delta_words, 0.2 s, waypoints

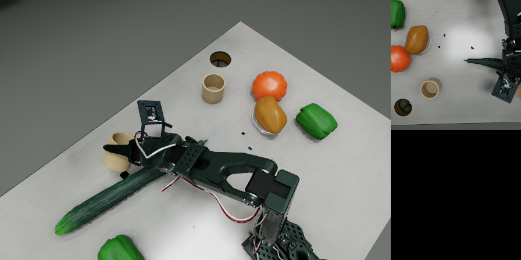R -122 465 198, -65 65 40, 76 59 28, 58. Camera 553, 2 89 45, 100 -2 0

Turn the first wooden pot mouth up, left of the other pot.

R left 3 down 1 away 10 tipaway 6 ccw 5 tipright 2 close 4
